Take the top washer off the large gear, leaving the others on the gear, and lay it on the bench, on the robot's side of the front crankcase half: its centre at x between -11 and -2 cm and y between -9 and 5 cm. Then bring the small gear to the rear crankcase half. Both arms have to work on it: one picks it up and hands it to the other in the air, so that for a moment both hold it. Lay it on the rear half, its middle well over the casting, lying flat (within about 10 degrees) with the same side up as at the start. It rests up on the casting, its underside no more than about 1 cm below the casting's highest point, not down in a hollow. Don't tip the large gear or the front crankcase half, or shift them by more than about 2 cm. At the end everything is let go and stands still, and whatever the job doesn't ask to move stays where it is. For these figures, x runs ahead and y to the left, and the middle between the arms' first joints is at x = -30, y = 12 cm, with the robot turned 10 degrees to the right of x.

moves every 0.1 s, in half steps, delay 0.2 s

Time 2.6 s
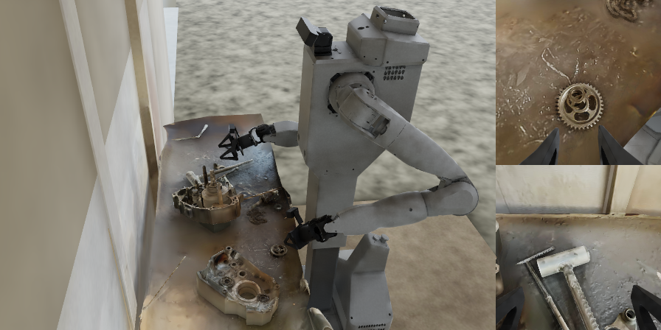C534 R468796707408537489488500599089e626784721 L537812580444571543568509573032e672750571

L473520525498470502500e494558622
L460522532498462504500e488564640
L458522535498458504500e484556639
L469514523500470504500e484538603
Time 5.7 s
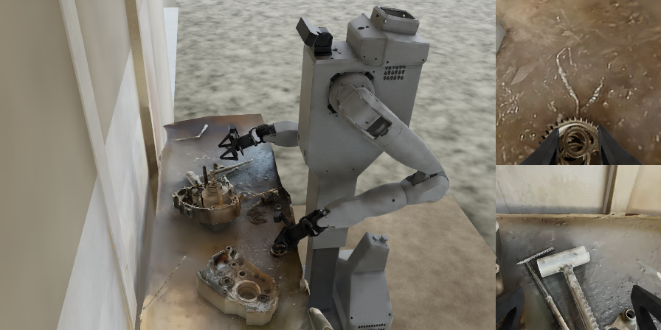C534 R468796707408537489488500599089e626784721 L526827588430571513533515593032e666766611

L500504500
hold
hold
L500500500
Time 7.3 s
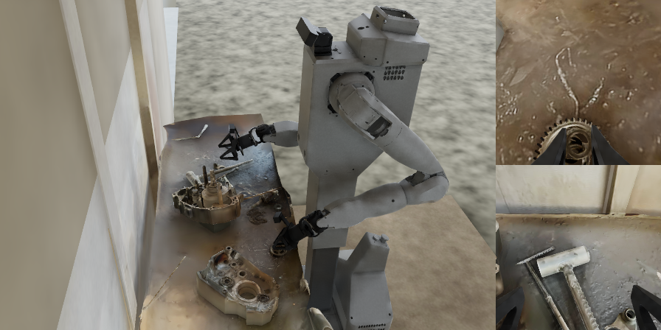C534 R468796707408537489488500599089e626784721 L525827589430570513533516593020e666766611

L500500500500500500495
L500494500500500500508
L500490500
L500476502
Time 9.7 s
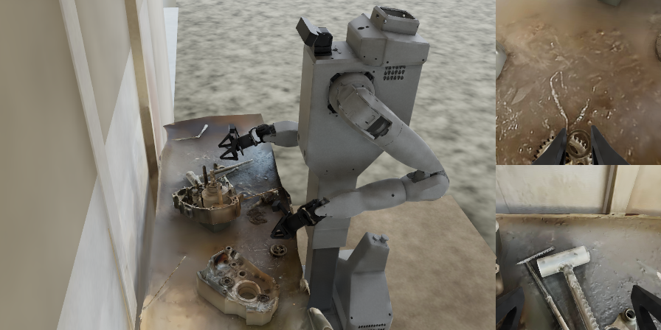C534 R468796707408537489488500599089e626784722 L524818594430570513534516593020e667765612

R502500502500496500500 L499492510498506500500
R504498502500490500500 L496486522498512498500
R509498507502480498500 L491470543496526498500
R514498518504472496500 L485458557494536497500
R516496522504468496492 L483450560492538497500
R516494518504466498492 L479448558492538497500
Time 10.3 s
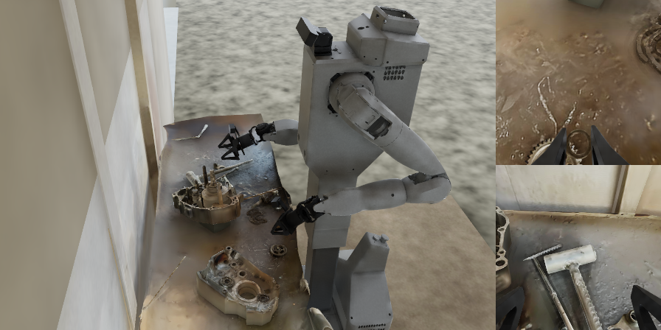C534 R469796707411538477475501597089e626783730 L524815602435573522547516587020e666766604

R517494514504466498492 L481448560492540497500
R516496516506466499500 L481448558490540497500
R516496518506468497494 L480448556490538499500e433530416
R516498516504468496500 L479450560492538499500e424532427
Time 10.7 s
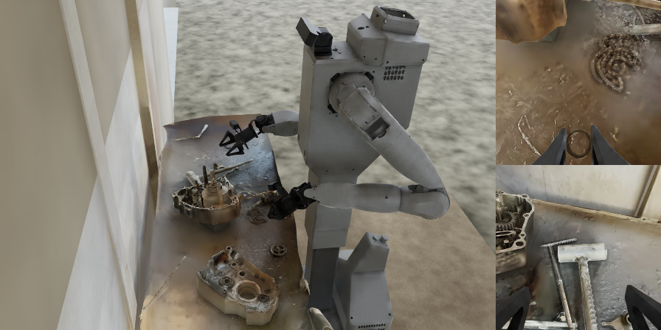C534 R473794710419540457453499588077e624779748 L521805614446577534569517570020e658769587

R516498516504466496494 L481454562492538499500
R514500516504466496500 L482456568494538497500
R514498520504466498494 L482460570492538499500
R514498518504468498500 L479462576490538499500e381544470
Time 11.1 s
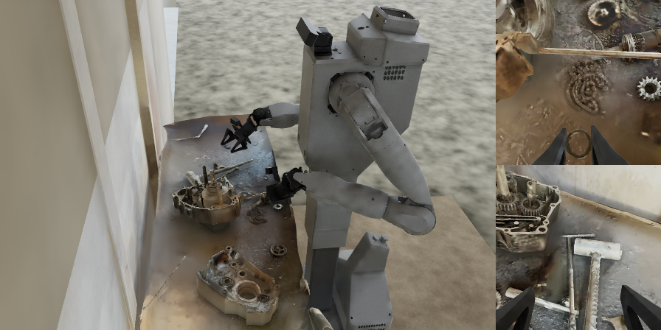C534 R476794712433543440433499574070e620773764 L520797628459580545586516549020e644775573

R514498518504468498494 L485468597490542497500e372548493
R514498516504466496500 L481470611492544497500e360552512
R510496517504470498495 L485480627492546497500e350552525
R506496519504476498500 L484490639490550497500e343550538
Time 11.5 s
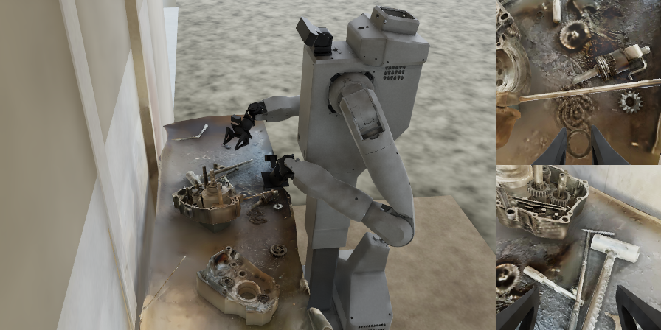C534 R481793715452545425416500554061e613767778 L518793643473583548595516526020e623782569

R505494513502480498500 L485514645490548497500e355546552
R505496509502484500500 L483534649492546497500e370540566
R501498506502490500500 L484562637492538497500e405534572
R502500504500494500500 L483580617494528499500e439526572
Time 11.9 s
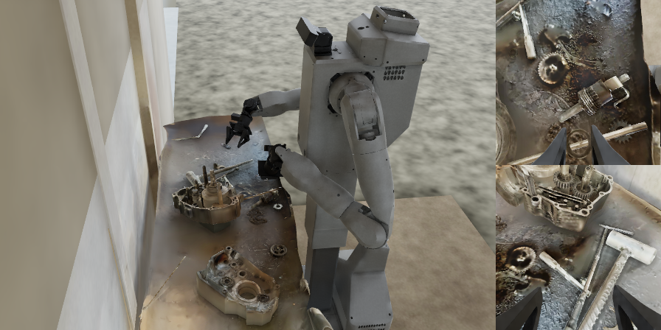C534 R482793717462547420409500543059e609763784 L517797663486586549599514503020e608788576

R500498504 L484584585498516500500
L489582561500508500500
L498588552498508498500
L502582553498508496500
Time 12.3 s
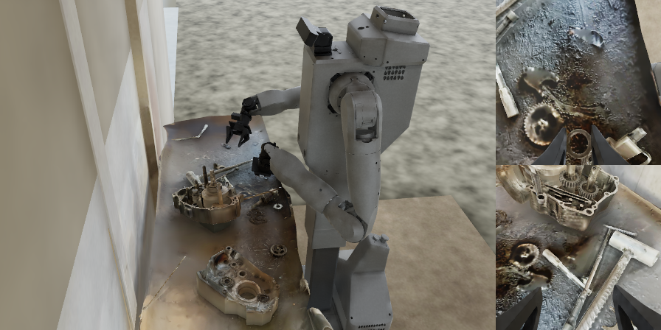C534 R482793717464547419409500541059e607762786 L514814679491587548599514492020e600792587

L501562540500506498500
L499548530
L500536516
L503528510
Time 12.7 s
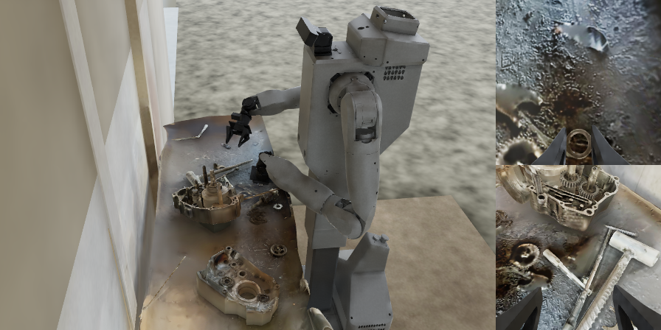C534 R482793717464547419409500541059e607762786 L513825686493587548598514489020e600793591

L505518507
L504510504
L504506504
L504504502
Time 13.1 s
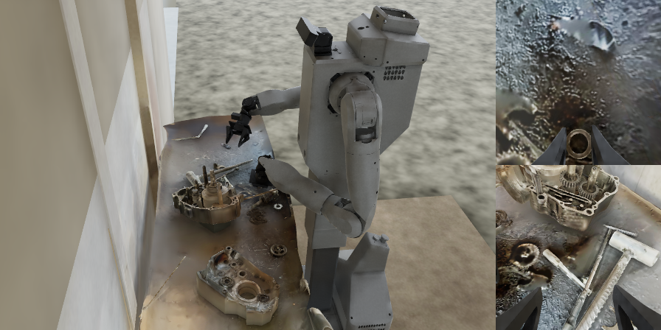C534 R482793717464547419409500541059e607762786 L513830686494588548599513489020e601793592

L504502502
L504502504
L502500504
hold
hold
L502500504
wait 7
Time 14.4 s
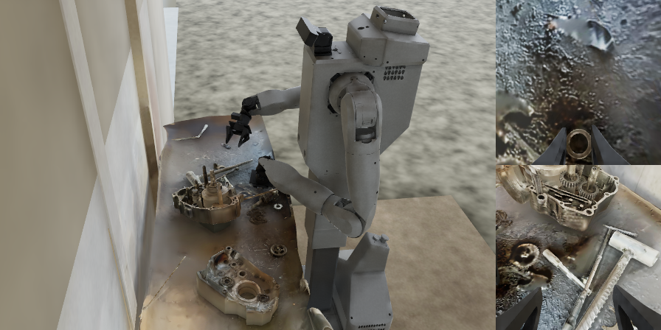C534 R482792717464547419409500541059e607762786 L514830686494587548599513489020e601793592

hold
L502500500500500500514
L500500500500500500514
L500500498500500500509
hold
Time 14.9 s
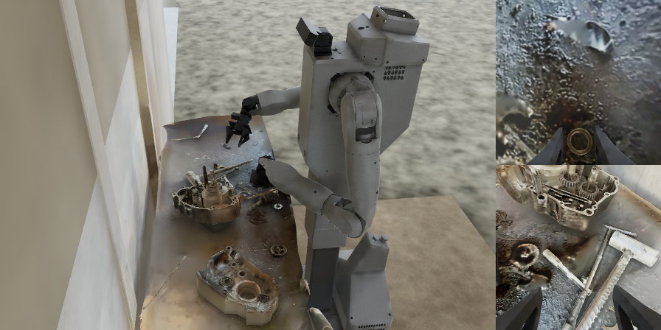C534 R482792717464547419409500541059e607762786 L514830687494587548599513489033e601793592

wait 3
L500490500
L500480500
L501452488502498498500
L503430474
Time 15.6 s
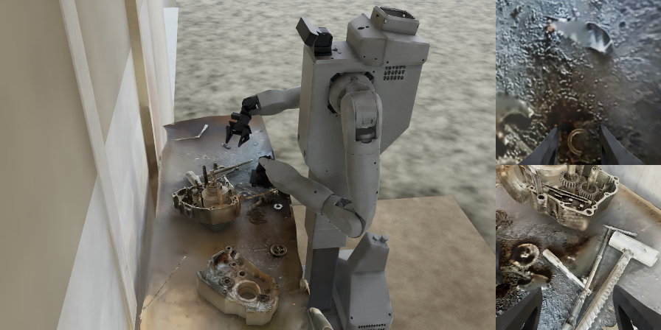C534 R482792717464547419409500541059e607762786 L515827687495587549599513488033e601793591

L501410452504496498508
L498406431504494498508
L503406422504494498509
L510408427504496496506
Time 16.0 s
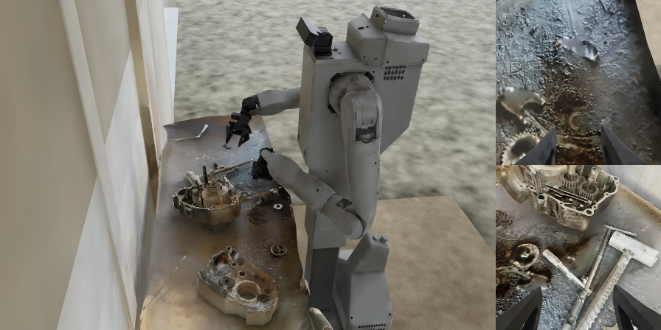C534 R482792717464547419409500541059e607762786 L515812680495585552599511491040e601792587

L521424418509492495508
L527438404513488495506
L546472395515484492507
L558494396517484488505e623454431
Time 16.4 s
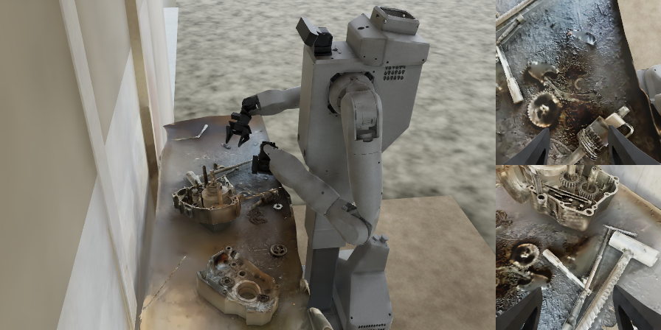C534 R482792717464547419409500541059e607762786 L516794663493581558599510498050e605789577

L564520397521482488506e647442444
L561530404521484490500e643442462
L554534418519486492500e627446478
L554562436521484492500e629448501
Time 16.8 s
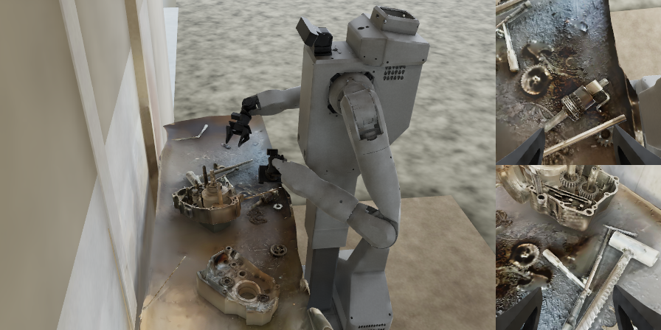C534 R482792717464547419409500541059e607762786 L524795646491575566600505508057e625782569

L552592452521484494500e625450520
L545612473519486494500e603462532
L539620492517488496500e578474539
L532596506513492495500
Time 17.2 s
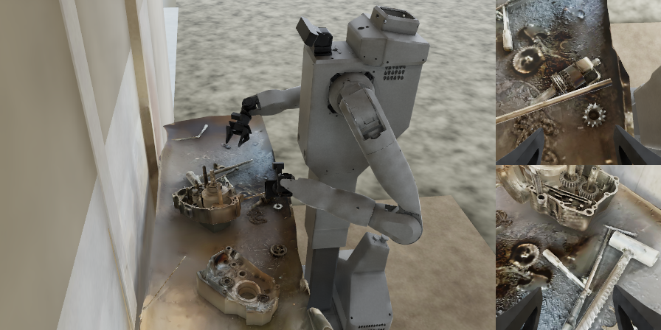C534 R482792717464547419409500541059e607762786 L529806639486568572599504515058e639776569

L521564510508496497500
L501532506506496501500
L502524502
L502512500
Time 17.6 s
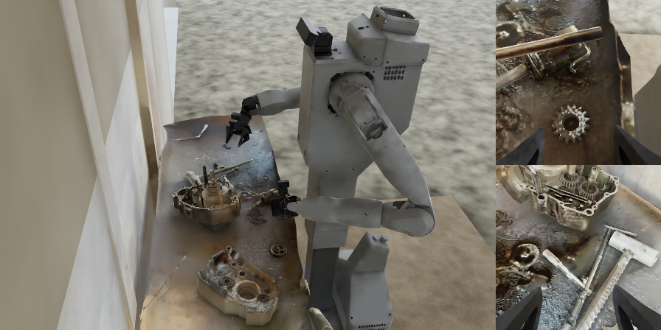C534 R482792717464547419409500541059e607762786 L534821640484563576598501519058e647774574

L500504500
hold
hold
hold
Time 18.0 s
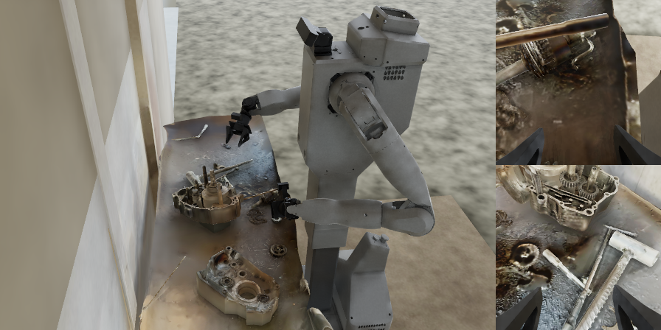C534 R482792717464547419409500541059e607762786 L534822640484563576598501520058e647774575

R510500483504494500500 L500490496
R520502466508490501500 L503478492
R538502434516482502500 L504456478500496502500
R551498409522474502500 L504440462502492502500
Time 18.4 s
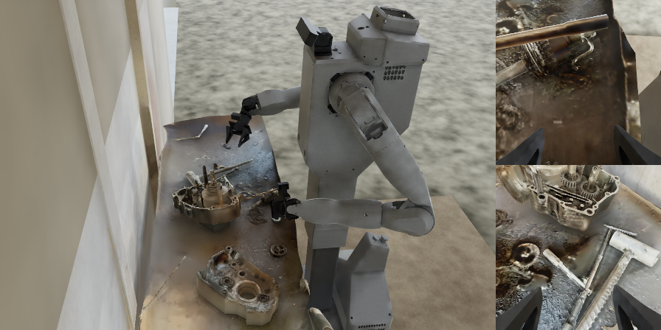C534 R485793713468550419407498536059e605761787 L533819640483562577598502521058e649773575

R556494398524470505500 L503442440503480506500
R551490403526470505500 L501454424503472510500
R549492405526472505500 L503462420503466512500
R547490409523472507500 L504462428507466513500
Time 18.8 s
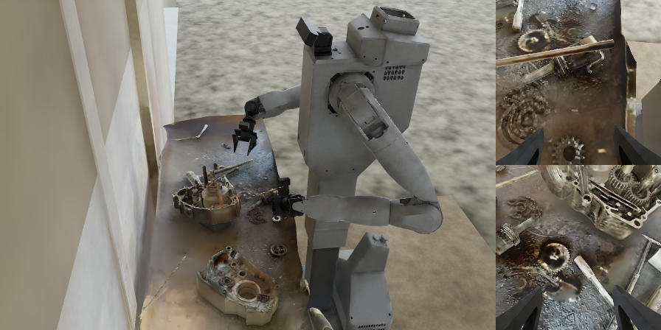C534 R497794693483563424402493516059e598759791 L531808625467559573593508536058e657767576

R525488442513484506500 L506478462505480507500
R518488450511486505500 L503478460503480506500
R516494462512488503500 L499484474501486506500
R534496433516480504500 L492474449501478510500
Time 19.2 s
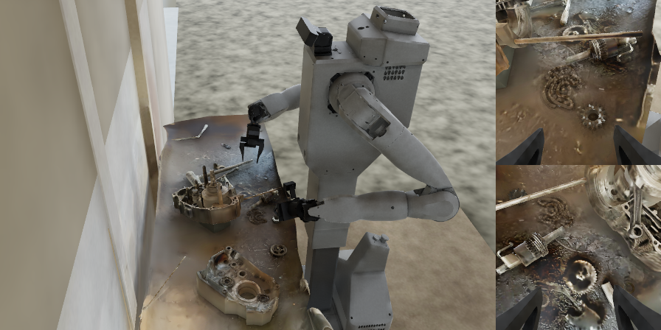C534 R502793682489570429401489504059e589760792 L532804618453555570586511549058e666762581

R538490416519474506500 L494472445503474510500
R551494391524468505500e393546448 L488466428500464514500e529492596
R552490379526464505500e374556425 L489468438500464516500e519502613
R558492362530458505500e354566401 L483466440500462518500e508506624
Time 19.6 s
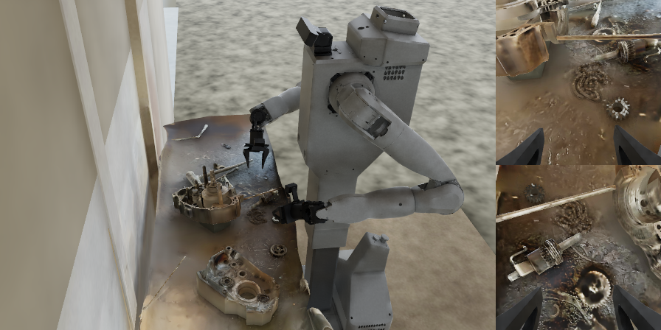C534 R510795672499577436401490489059e579763788 L529798605437551559575518564058e670760590

R568492345532452506500e337568377 L477466433498458518500e499508619
R574494331534448506500e318568350 L477468433496460518500e492508606
R577498322536442504500e304564327 L476472445494462517500
R580504310540438505500e291556303 L476476449494464517500
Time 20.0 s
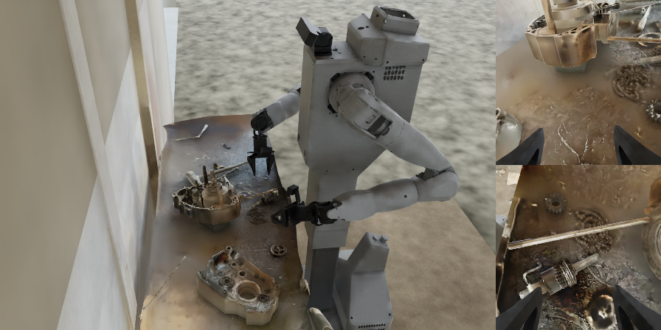C534 R518795657509583446404492472059e565770778 L525792592417542537551528581058e671761611

R578526314545436509500e288544293 L475476455494466517500
R580546314549432512500e287530282 L475476453492466517500
R566574342551438516500e311518303 L475476455492468515500e489504529
R553596369550444522500e339510327 L476478459494470513500e493504511
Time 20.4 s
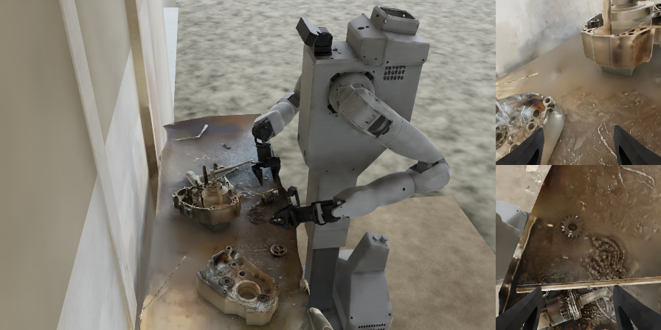C534 R523798645517588455409496458059e552775766 L521788583407534516529537589058e669762622

R540602400546454523500e369502356 L483484472495480509500
R525600426540464523500e400500386 L487488476495482507500
R511576453528474519500e433498420 L488492485497488506500e504500482
R497544472515486514500e465498454 L493496493500492504500e514496465
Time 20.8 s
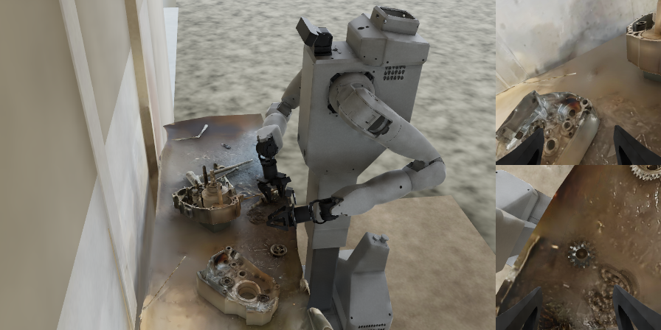C534 R531813631517596480422501438059e537777750 L517783575403524496507542590058e667762625

R489510487501498506500
R496500500 L503504494
hold
hold
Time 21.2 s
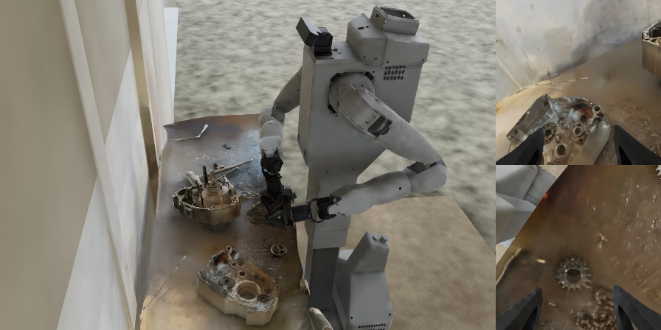C534 R530816628514598484424500435059e532777743 L516782575403522495505543590058e667763623

hold
hold
hold
hold
hold
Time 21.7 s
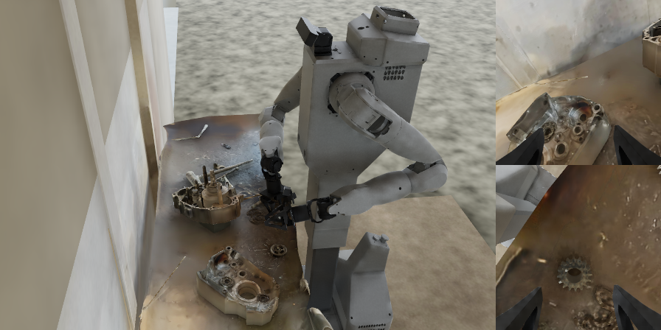C534 R530817628514598484424500435059e533778743 L516783575403523494505543590058e667763623

R502516498
R504530498
R508528501
R506524501
R502520498
R500520500
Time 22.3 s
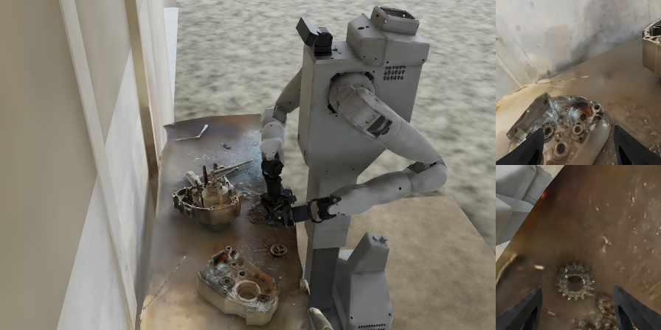C534 R531821628513598483424499436059e535779744 L516783575403523494505543590058e667763623

R504514500
R504512498e519510494
R502516498e521512494
R502518498
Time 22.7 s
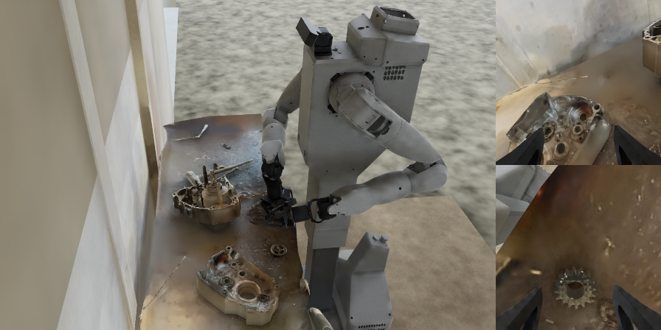C534 R531824628513598483424499435059e537780744 L516783575403523494505543590058e667763623

R502514498
R498504498
hold
hold
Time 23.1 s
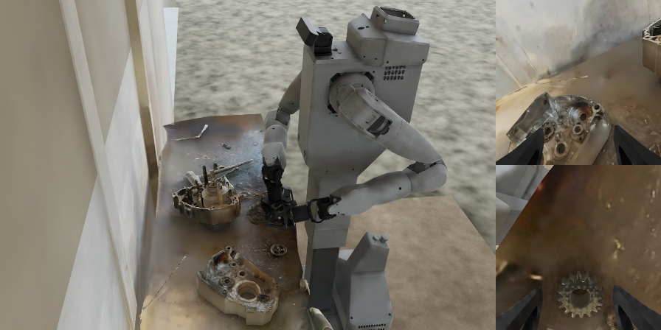C534 R531827629514598484424500435059e539781744 L516783575403523494505543590058e667763623

hold
hold
R498502496
R496506496
R498504498
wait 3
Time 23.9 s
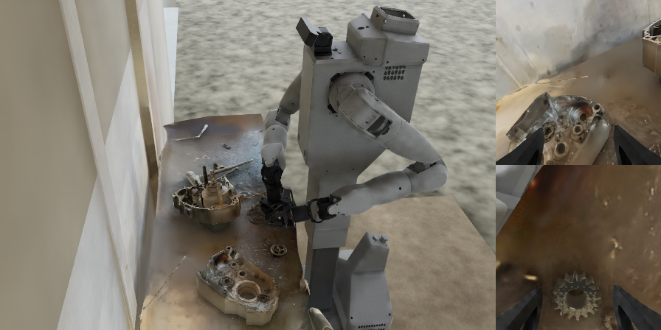C534 R530828629513598484424500435057e539781744 L516783575403523494505543590058e667763623

R502502498500500500494
R502504498500500500494
R500504498500500500489 Le508496483
R500502498500500500489 Le508496483
R500500498500500500489
R502500498500500500489
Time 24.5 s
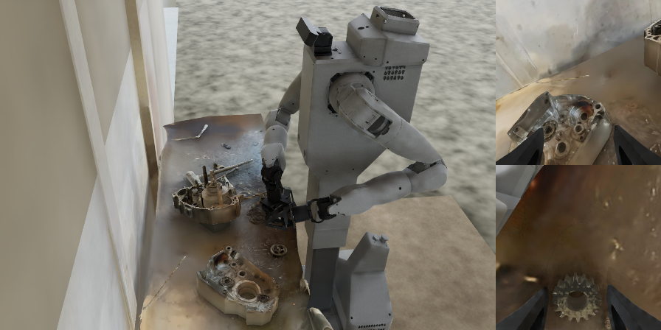C534 R530828629513598484424500436043e539781744 L516783574403523494504543590058e668762623

R502500498500500500489
R500500500500500500489
R502492498500500500494
R500484498500500500494
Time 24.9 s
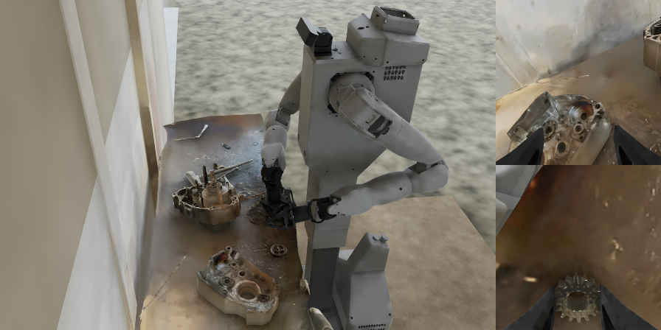C534 R530828629513598484424500436035e539781744 L516783574403523494505543590058e668762622

R500466498494502495494
R500448498491504493505 Le508496481
R498430498480508486500 Le509494477
R502426500472510479500e545510529
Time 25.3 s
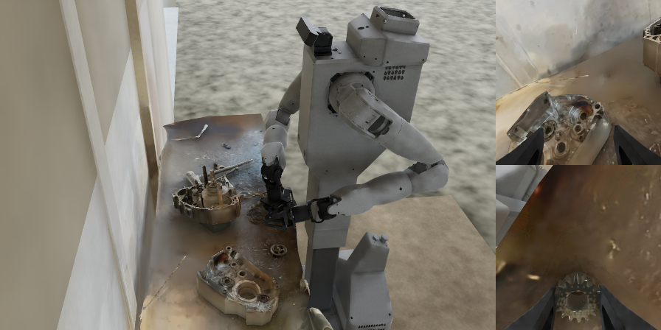C534 R530820627517596478422499437035e541781745 L516783575403523494504542591058e669762620

R498430500472514479500e554514524
R503438492474516477500
R491440475474518477500
R472440463474522479500
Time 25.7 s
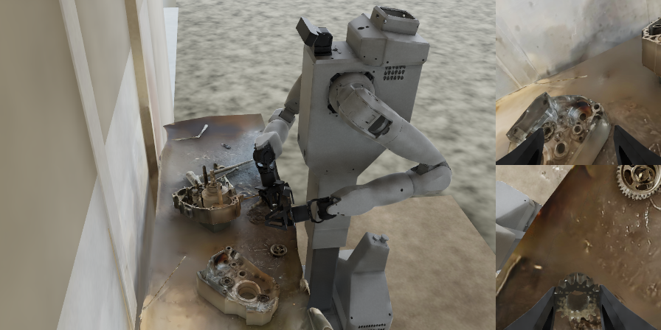C534 R528806626527587459416501446035e547783746 L516783575403523495505543590058e670761618

R464446448476526481500
R458450441478528481500 Le503498488
R455454438480530482500 L495494506494502499500e504498484
R453456438480530482500 L492490515488506501500
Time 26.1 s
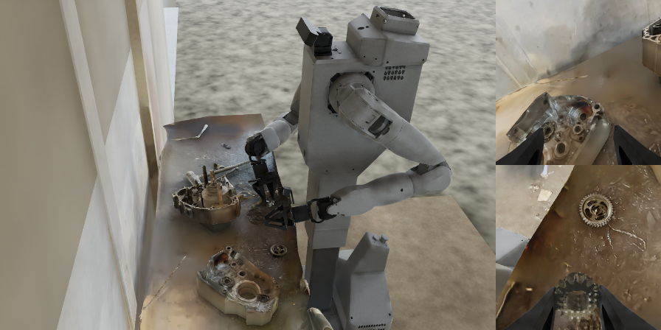C534 R520796618528576442408503460035e553787740 L516783574403523494504543590058e670761618

R453454436480530482500e547528405 L483480526474508501500
R453454434480530480500e550524395 L476472535466510502500
R457452433480530480500 L474472555466512502500
R459452435480528482500 L473474561468512502500
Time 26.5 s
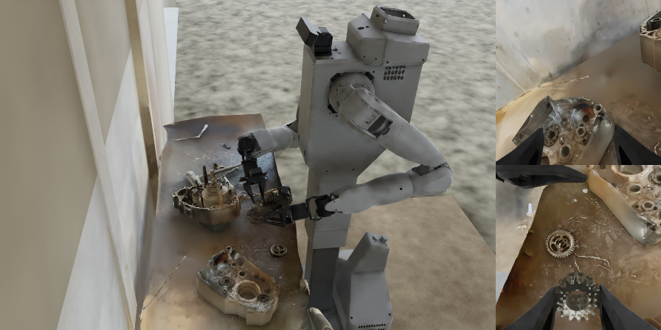C534 R508788608521565427402510480035e559791726 L514781579403523495509556582058e670761616

R466460448483520486500 L481486564480508502500
R471468458487516488500e531502421 L487492557488504503500
R483478472491510491500e527500439 L493498540492502501500
R492484479493508493500 L497498524
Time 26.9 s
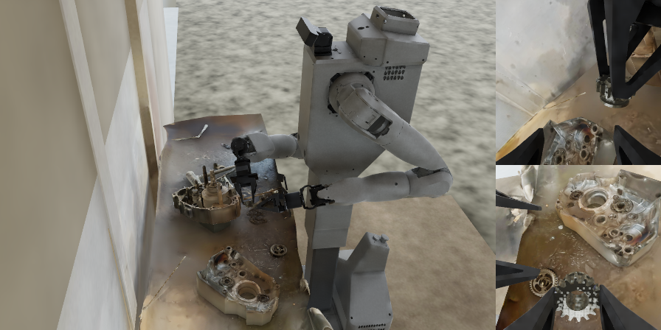C534 R500780598514555418402518495035e565793710 L509778592402521497513569571058e670762614

R504492486496502496500 L499498506e503498488
R502498496 Le502500486
hold
hold
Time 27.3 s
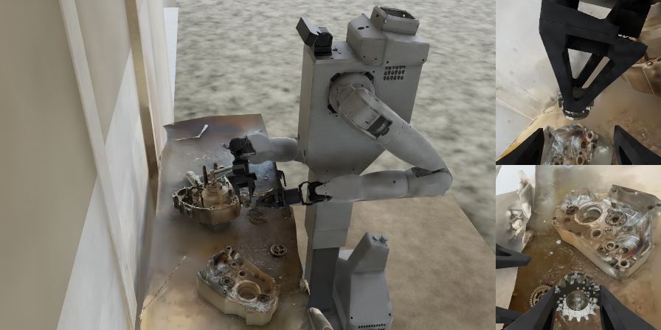C534 R499778595513552416402520498035e569793704 L509778595402521496512570570058e670762615

hold
hold
L480498498498500500495
L466500496500500500495
L464496498
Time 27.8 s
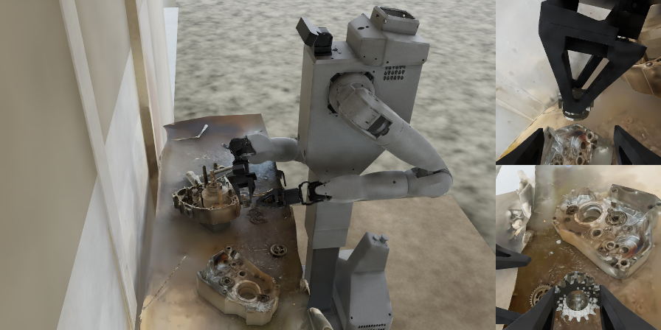C534 R499778595513552416402521498036e569793704 L508778594402522496513570570054e668764613

L470500501
L476504501
L480508502e482518484
L486504500e488512483
